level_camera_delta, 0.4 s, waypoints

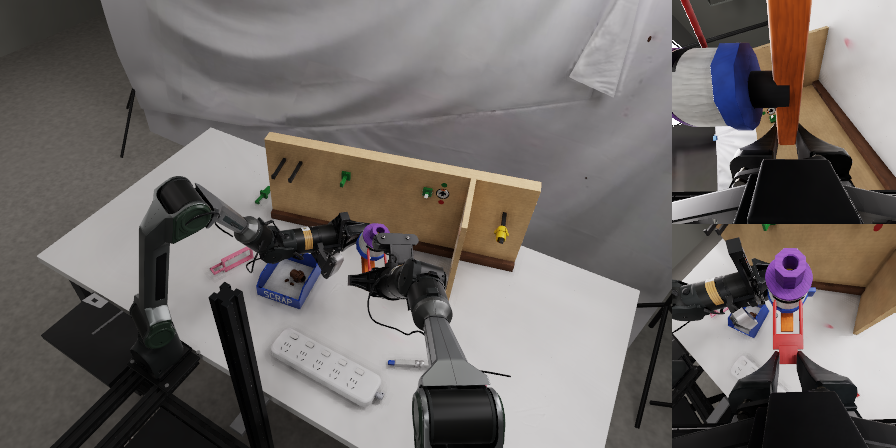R 90 808 651, -21 77 60, 98 20 8, 23. L 65 846 831, 93 15 33, -23 95 21, 22. Camera 1018, 0 70 71, 100 0 0

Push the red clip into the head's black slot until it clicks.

R500497510500500500477 L500500500500500500478
